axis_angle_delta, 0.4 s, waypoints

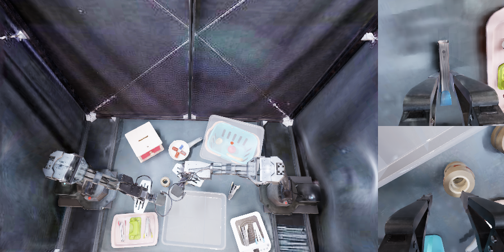R 48 -4 90, 0 0 -100, 50 86 0, 38. L -45 220 23, 0 1 -100, -99 15 0, 12. Camera -222 1 1250, 44 0 -90, 2 -100 1

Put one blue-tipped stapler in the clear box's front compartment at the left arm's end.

right position: 0.0 0.0 0.0; gripper: 3.7
left position: 0.0 0.1 2.5; gripper: 0.0
